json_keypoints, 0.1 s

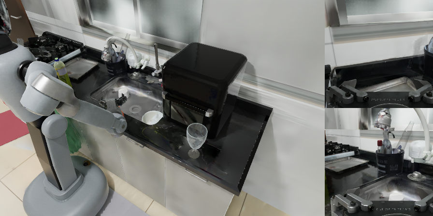R 270 -337 267, 68 71 -18, 72 -69 -1, 101. L 418 342 294, 93 -26 -27, -27 -96 -2, 102. Camera -348 -1084 989, 62 41 -67, 54 -84 -1
{"right": {"points": [188.5, -422.5, 288.0, 226.7, -295.4, 267.4, 313.7, -379.0, 266.5]}, "left": {"points": [306.4, 372.7, 326.9, 400.9, 283.2, 292.9, 434.4, 400.3, 295.7]}}

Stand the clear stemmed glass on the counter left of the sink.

{"right": {"points": [172.1, -449.4, 288.0, 221.2, -325.9, 267.5, 301.0, -417.5, 266.7]}}
